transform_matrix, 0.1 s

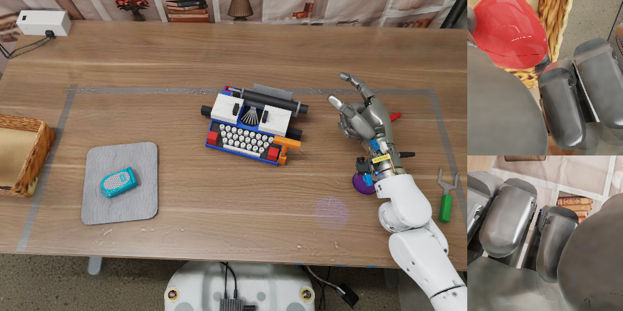R 624 -195 180, 45 89 7, -84 39 38, 95, tips -78 -111 229, -76 -226 228, -30 -138 134, -6 -138 134, 8 -149 123. L 503 612 120, -18 14 -97, 60 80 0, 54, tips -71 134 223, -72 203 224, -35 150 122, -17 156 123, 5 158 114. Camera 182 13 778, 44 1 -90, 1 -100 -1
right matrix: -0.313 -0.838 0.447 0.624 0.233 0.388 0.892 -0.195 -0.921 0.384 0.074 0.180; gripper: 0.095; thumb: -0.078 -0.111 0.229; index: -0.076 -0.226 0.228; middle: -0.030 -0.138 0.134; ring: -0.006 -0.138 0.134; little: 0.008 -0.149 0.123
left matrix: -0.781 0.599 -0.179 0.503 0.583 0.801 0.135 0.612 0.224 0.001 -0.974 0.120; gripper: 0.054; thumb: -0.071 0.134 0.223; index: -0.072 0.203 0.224; middle: -0.035 0.150 0.122; ring: -0.017 0.156 0.123; little: 0.005 0.158 0.114

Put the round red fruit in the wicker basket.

left matrix: -0.790 0.581 -0.195 0.507 0.564 0.814 0.139 0.625 0.240 -0.001 -0.971 0.096; gripper: 0.044; thumb: -0.071 0.134 0.222; index: -0.073 0.203 0.224
